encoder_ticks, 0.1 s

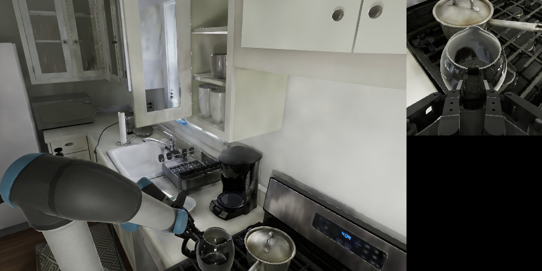R joints -139 -98 142 -144 -134 77, 200 -289 173, -45 -55 -70, -77 64 0, 26. Camera -487 102 882, 79 -49 -35, -53 -85 0
467,937,3667,411,518,2926,26

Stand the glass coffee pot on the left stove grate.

467,944,3669,403,518,2927,0
